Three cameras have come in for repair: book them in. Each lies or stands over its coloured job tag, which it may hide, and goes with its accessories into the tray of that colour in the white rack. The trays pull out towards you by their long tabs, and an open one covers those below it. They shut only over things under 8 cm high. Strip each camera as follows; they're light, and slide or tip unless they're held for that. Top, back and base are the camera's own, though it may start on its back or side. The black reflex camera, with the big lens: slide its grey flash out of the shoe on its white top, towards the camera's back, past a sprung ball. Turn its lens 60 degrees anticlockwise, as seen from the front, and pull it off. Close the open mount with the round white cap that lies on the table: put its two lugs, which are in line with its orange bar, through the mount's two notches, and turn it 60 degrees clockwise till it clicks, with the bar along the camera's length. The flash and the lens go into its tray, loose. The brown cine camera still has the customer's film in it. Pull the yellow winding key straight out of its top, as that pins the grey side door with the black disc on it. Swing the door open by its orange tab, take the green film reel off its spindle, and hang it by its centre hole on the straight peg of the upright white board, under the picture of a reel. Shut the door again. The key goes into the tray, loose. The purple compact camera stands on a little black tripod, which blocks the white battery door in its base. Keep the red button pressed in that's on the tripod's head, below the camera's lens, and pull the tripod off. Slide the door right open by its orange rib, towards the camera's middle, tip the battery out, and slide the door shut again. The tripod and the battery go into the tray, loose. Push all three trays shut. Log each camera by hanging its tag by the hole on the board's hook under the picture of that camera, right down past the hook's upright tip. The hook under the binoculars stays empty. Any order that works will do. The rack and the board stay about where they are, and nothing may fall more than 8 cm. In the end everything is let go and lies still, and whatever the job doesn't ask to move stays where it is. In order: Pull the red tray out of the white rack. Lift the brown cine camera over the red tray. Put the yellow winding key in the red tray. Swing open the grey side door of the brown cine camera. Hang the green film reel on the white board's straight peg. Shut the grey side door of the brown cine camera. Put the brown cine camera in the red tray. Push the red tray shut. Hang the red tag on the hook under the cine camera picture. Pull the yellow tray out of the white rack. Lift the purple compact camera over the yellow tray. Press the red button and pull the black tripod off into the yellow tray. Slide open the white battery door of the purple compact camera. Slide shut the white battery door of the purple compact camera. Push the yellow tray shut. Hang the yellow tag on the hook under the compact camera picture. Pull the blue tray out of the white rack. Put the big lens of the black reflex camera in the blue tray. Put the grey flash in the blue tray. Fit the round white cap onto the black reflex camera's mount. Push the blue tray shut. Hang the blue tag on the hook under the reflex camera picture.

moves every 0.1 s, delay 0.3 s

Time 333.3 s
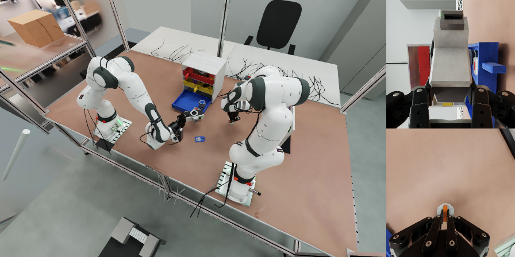C553 R572751451501600500552499415012e575602367 L488735451566503575497600498044e397628434

hold
R501502500
R501502501
R501501501
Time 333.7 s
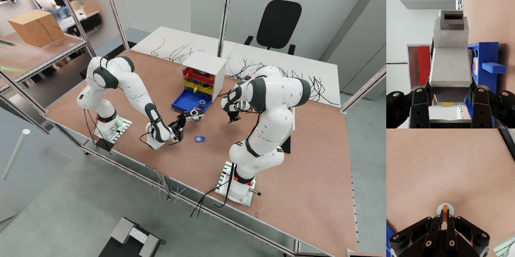C553 R572750451500600500553500415012e575602366 L488735451566503575497600498044e397628434

R501501501
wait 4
R494489501500495500490
R488477502500490501490
R473463502500486501490
R461451503501484501490
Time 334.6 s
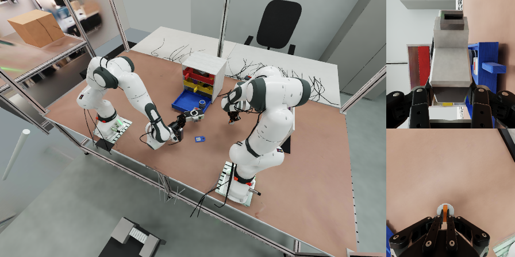C553 R572750451500600500553500415012e575602365 L488735451566503575497600498044e397628434

R449447504501484500490
R442448503501484500490
R444457502501486500490
R449465503501488501490
